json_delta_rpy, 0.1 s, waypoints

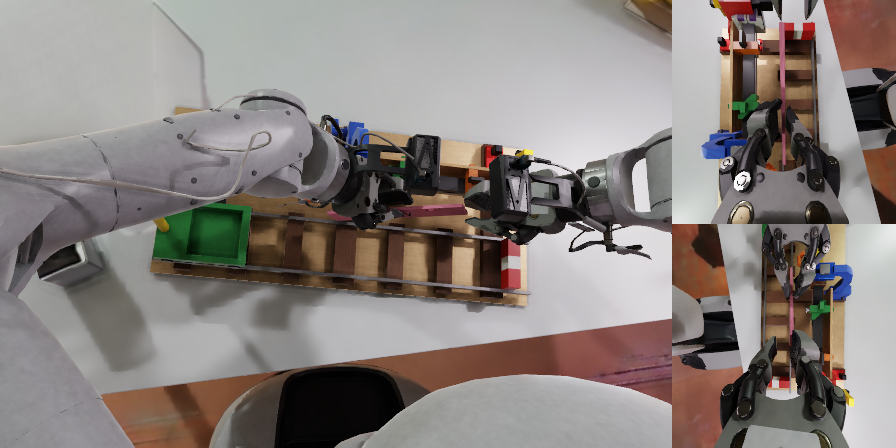R 331 -83 198, 3 69 -72, 100 -8 -4, 19. L 350 8 146, -9 -72 -68, -99 11 2, 5. Camera 155 195 868, 23 -14 -96, -3 -99 14

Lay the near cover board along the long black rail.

{"right": {"position": {"x": 7.7, "y": -13.9, "z": 1.8}, "rotation": {"roll": -0.8, "pitch": -0.9, "yaw": -1.7}}, "left": {"position": {"x": -0.4, "y": -2.0, "z": 1.2}, "rotation": {"roll": -0.4, "pitch": 0.0, "yaw": 0.0}, "grip": 0.00}}
